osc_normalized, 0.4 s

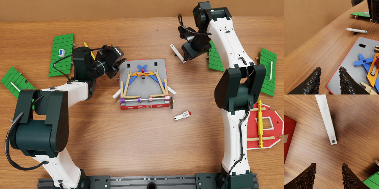R 501 -179 74, 3 12 -99, 50 -86 -9, 36. L 483 111 118, 65 -67 -34, -75 -62 -22, 28. Camera 67 33 789, 35 0 -94, -2 -100 0

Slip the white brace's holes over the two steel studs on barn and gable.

[0.079, 0.036, -0.067, -0.026, -0.050, 0.139, 0.26, -0.306, 0.038, 0.089, -0.030, -0.351, -0.271, 0.43]
